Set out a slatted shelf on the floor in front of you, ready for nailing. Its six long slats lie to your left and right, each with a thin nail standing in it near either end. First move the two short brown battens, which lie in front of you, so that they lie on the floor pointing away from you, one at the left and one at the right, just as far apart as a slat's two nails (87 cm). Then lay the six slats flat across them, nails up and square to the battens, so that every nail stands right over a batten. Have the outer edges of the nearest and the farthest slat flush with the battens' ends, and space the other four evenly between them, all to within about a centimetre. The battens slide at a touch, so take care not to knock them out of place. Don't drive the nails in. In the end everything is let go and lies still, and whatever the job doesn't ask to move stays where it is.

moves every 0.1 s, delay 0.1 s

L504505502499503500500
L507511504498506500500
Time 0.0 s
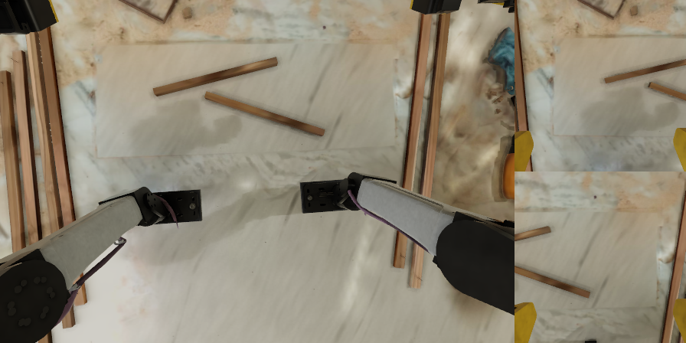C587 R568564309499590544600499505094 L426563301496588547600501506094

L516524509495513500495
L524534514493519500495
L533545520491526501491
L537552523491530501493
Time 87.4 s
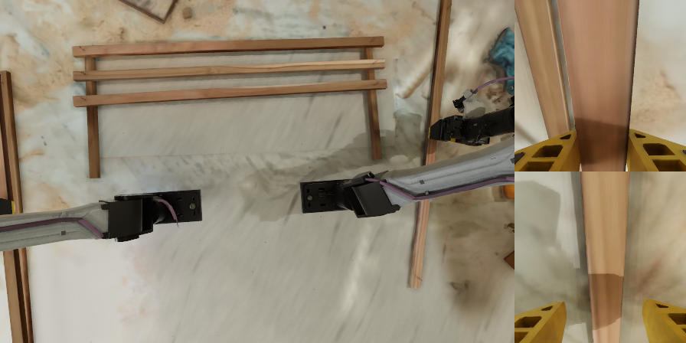C587 R645657281499600499599501486052 L339648231503600500599497512027

R502496500 L498498500
R501496501 L499498500
R501497501 L498498500
R500498500 L498498500
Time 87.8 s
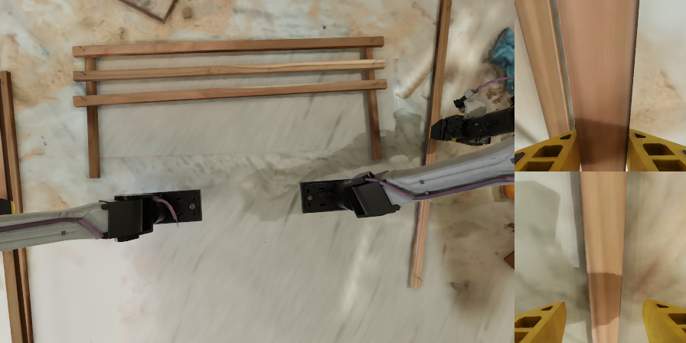C587 R645656281499600499599501486052 L339648231503600500599497512027

R501498500 L498498500
R501498500 L498498500
R501498501 L498498500
R501498501 L499498500
R501498501
R501498501
R501498500
R501498500
R501498500
R501498501
R501498501
R501498501
R501503500 L501492501
R501508500 L502484502
R501514501 L512472513500505500490
R501520501 L522463523500509501490
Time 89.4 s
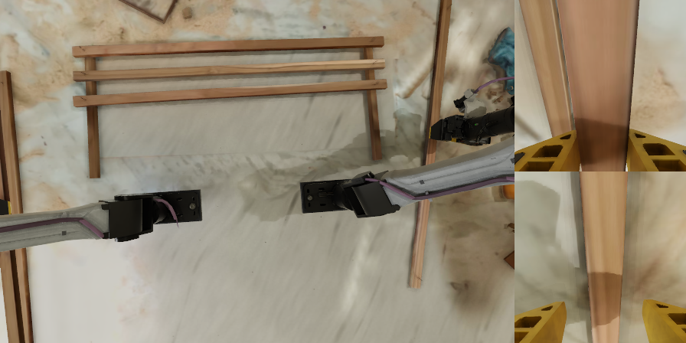C587 R645656281499600499599500486052 L339645231502600500599498512027

R500524500 L540472542500515500490
R498526499 L558487557500521498490
R497525499 L569503562500525496490
R497524499 L568510560499526497490
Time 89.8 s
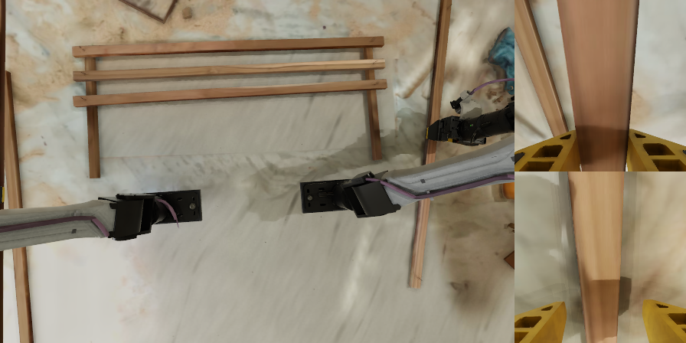C587 R646660282500600499599500486052 L351634244500600501600500497027

R496520498 L564509554500525499490
R495516497 L561506552500524501490
R494512497 L563505549501524502490
R494511497 L566506548500523501490
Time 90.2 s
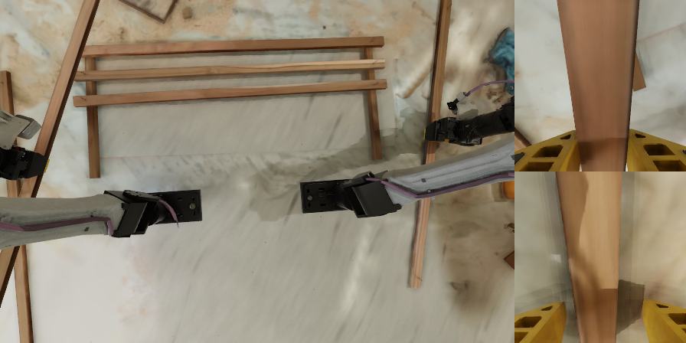C587 R647663282501600500599499486052 L375634263502600500594498467027

R494510497 L570507543500522500490
R496508497 L571507541499522500490
R496508498 L574507536499521500490
R495507498 L575507533499521500490
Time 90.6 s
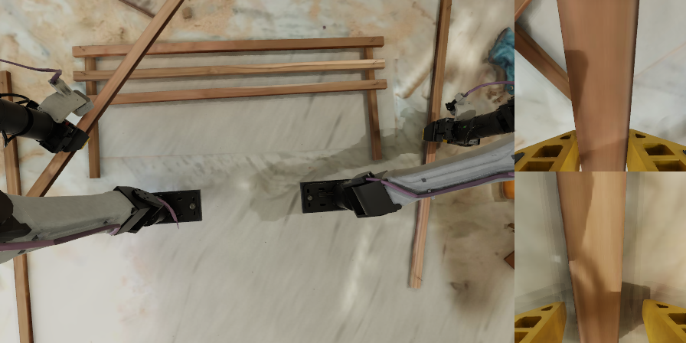C587 R646664282501600499599499486052 L398634278500600500580500440027

R496505498 L577508528499520500490
R497505498 L577508525498519500490
R497504499 L578508522498518500490
R497504499 L579508519498518500490
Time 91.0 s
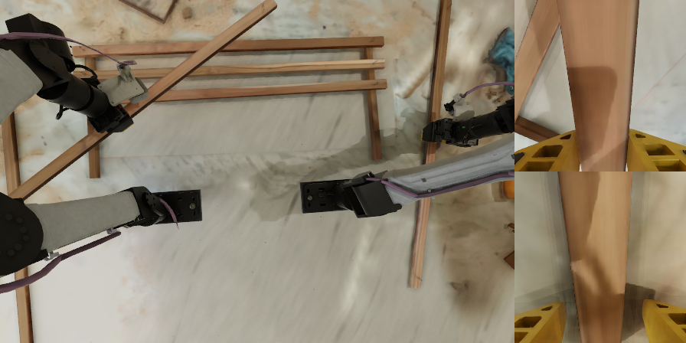C587 R646665282500600499599500486052 L425633289500600501559501419027

R497504499 L579508516498517501490
R497504498 L579507516498517501490
R497504499 L579508516498517501490
R497504499 L580508514498517502490
